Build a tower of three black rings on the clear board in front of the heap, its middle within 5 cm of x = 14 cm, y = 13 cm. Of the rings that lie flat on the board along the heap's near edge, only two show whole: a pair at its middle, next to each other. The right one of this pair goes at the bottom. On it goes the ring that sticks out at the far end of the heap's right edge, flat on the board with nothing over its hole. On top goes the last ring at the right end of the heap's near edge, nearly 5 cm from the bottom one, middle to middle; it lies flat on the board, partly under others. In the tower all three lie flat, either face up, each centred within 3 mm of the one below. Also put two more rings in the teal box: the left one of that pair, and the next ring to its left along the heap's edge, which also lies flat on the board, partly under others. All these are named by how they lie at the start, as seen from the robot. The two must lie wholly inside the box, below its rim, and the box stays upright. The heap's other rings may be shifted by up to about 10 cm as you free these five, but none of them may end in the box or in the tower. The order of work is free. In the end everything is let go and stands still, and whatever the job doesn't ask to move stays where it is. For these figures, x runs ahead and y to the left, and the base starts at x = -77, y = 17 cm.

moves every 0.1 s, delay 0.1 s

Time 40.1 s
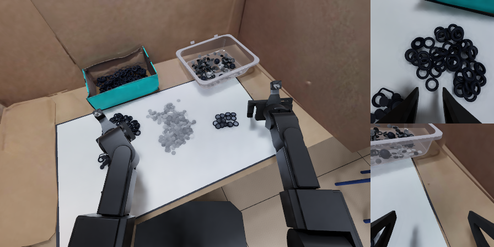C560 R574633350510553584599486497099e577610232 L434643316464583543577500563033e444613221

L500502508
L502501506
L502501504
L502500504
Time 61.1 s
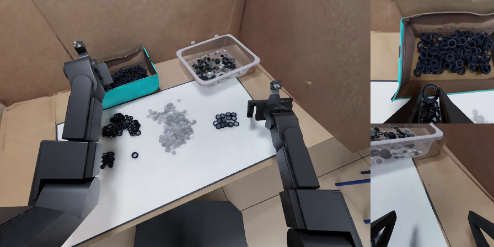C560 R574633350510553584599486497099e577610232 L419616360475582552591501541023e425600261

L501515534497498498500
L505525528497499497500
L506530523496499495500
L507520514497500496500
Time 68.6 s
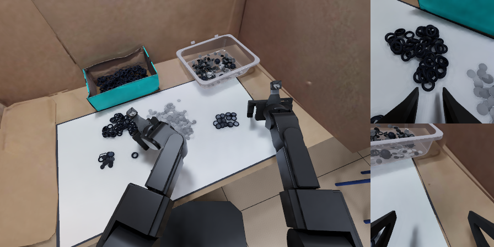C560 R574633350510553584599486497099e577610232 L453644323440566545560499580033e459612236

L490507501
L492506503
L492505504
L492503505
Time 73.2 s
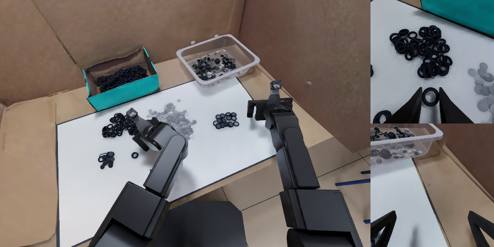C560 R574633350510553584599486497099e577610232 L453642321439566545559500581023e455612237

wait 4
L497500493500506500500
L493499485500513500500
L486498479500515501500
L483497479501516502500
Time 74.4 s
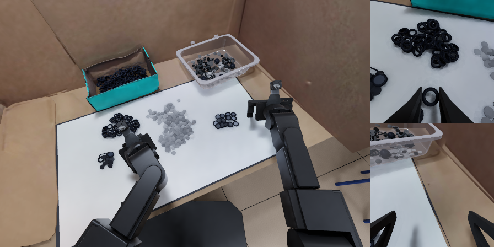C560 R574633350510553584599486497099e577610232 L449642310457567561582499558023e438611219

L495503488500511501500
L501503492500506500500
L504505493
L506506495
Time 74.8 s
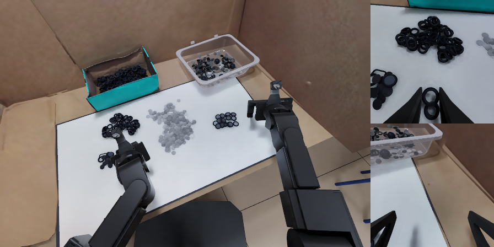C560 R574633350510553584599486497099e577610232 L447642306463566566587500549023e430609212

L507508494
L507509493
L509510492
L509508494
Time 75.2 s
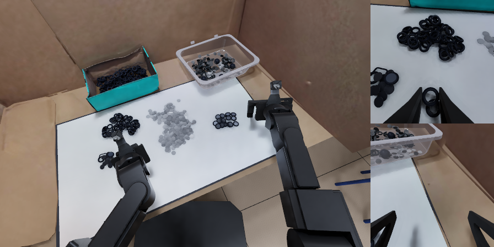C560 R574633350510553584599486497099e577610232 L447643305462565566587500549023e430609210

L508508496
L506506498
L505506498
L506506498
L506506498
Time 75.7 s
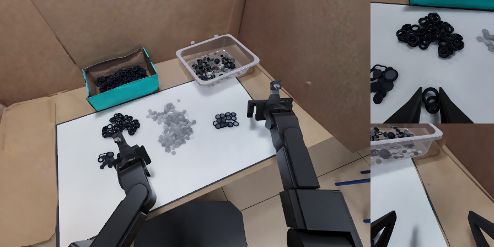C560 R574633350510553584599486497099e577610232 L448644304463565566587500549023e431609210

L504504499
L502502500
hold
hold
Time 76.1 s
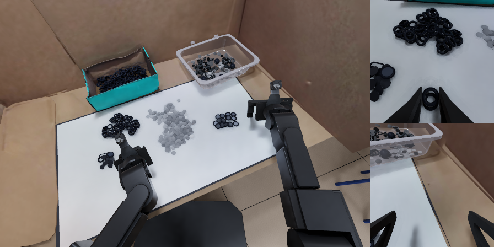C560 R574633350510553584599486497099e577610232 L449645303464566566588500548023e431609210

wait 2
L501502498
L502504496
L502505495
L502506494
L501506495
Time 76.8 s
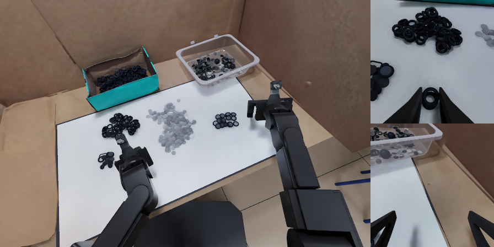C560 R574633350510553584599486497099e577610232 L449646303464566566588500548023e431609209

L500504496
L500502497
L499502497
L499501498
L499501497
L499501498
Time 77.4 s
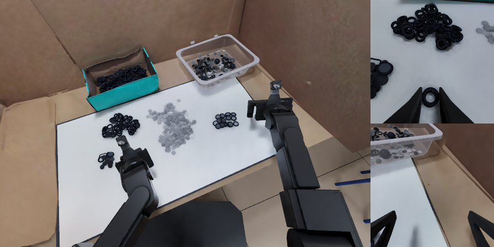C560 R574633350510553584599486497099e577610232 L450647302464566566588500548023e431609209

hold
hold
hold
L500500500500500500520
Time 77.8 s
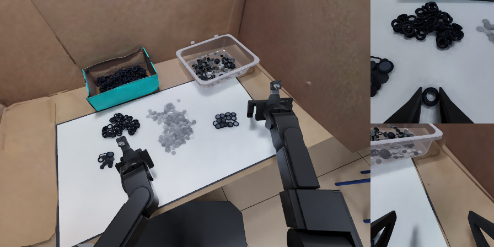C560 R574633350510553584599486497099e577610232 L450647302464566566588500548023e431609208

L500500500500500500520
L500499500500500500513
hold
hold
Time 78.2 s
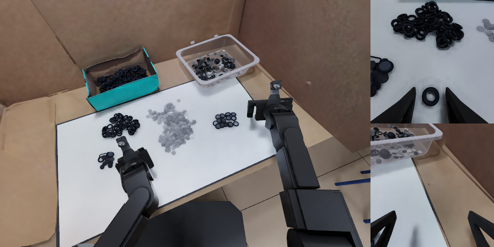C560 R574633350510553584599486497099e577610232 L450647302464567566588500548041e431609208

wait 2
L500496500
L500492500
L499480502
L500472503
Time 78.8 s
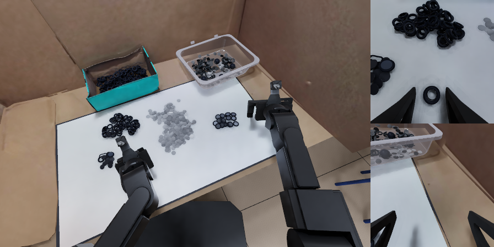C560 R574633350510553584599486497099e577610232 L450646301464568564587501549041e431609208

L503462501503502500500
L502456498503502501500
L501470500503501501500
L501487503503501500500
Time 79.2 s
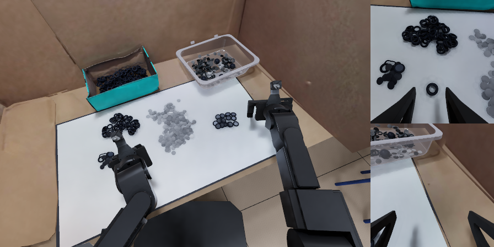C560 R574633350510553584599486497099e577610232 L451632300464567565588500548041e430609209

L499498502
L499498502
L499499503
L499499503
L498499501
hold
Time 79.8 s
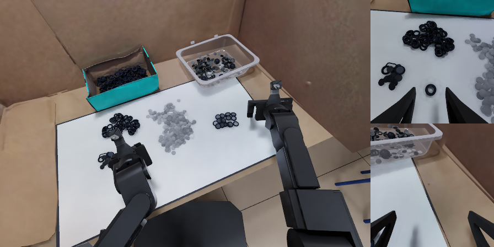C560 R574633350510553584599486497099e577610232 L451632299464567565588500548041e430609209

hold
hold
hold
hold
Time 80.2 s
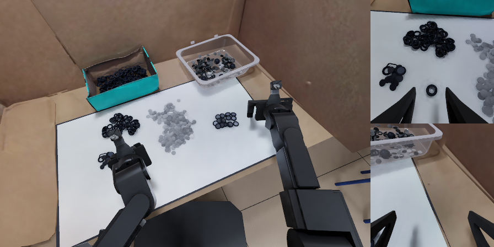C560 R574633350510553584599486497099e577610232 L451632299464567565588501548041e429608209

hold
hold
hold
hold
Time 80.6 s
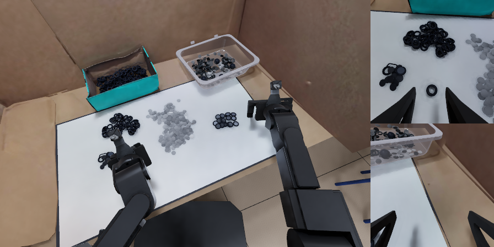C560 R574633350510553584599486497099e577610232 L451632299464567565588501548041e429608209

hold
hold
hold
hold
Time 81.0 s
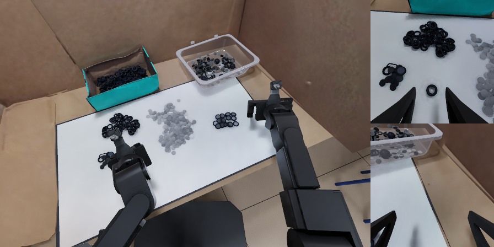C560 R574633350510553584599486497099e577610232 L451632299464567565588501548041e429608209

hold
hold
hold
hold
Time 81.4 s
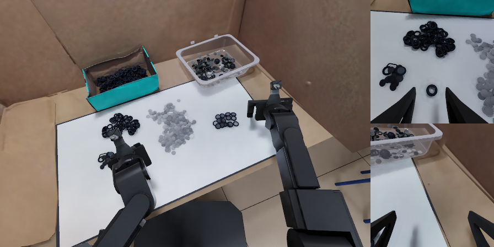C560 R574633350510553584599486497099e577610232 L451632299464567565588501548041e429608209

done
